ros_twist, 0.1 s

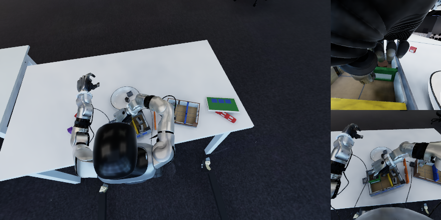R 241 53 45, -3 0 -100, 29 -96 -1, 17, tips -10 -82 131, -11 -111 130, 0 -81 80, 14 -82 76, 29 -85 72. L 468 175 180, 64 -48 -60, 77 43 48, 34, tips -8 69 135, -10 116 133, 0 80 80, 14 84 74, 31 84 74. Camera -142 -125 831, 50 -6 -87, -14 -99 0

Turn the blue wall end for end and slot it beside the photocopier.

right_twist: {linear: {x: -0.001, y: -0.016, z: 0.104}, angular: {x: 0.00, y: -0.04, z: -0.03}}
right_gripper: {position: 0.021}
right_thumb: {thumb_x: 0.000, thumb_y: 0.000, thumb_z: 0.000}
right_index: {index_x: 0.000, index_y: 0.000, index_z: 0.000}
right_middle: {middle_x: 0.000, middle_y: 0.000, middle_z: 0.000}
right_ring: {ring_x: 0.000, ring_y: 0.000, ring_z: 0.000}
right_little: {little_x: 0.000, little_y: 0.000, little_z: 0.000}
left_twist: {linear: {x: 0.000, y: 0.000, z: 0.000}, angular: {x: 0.00, y: 0.00, z: 0.00}}
left_gripper: {position: 0.037}
left_thumb: {thumb_x: 0.000, thumb_y: 0.000, thumb_z: 0.000}
left_index: {index_x: 0.000, index_y: 0.000, index_z: 0.000}
left_middle: {middle_x: 0.000, middle_y: 0.000, middle_z: 0.000}
left_ring: {ring_x: 0.000, ring_y: 0.000, ring_z: 0.000}
left_little: {little_x: 0.000, little_y: 0.000, little_z: 0.000}
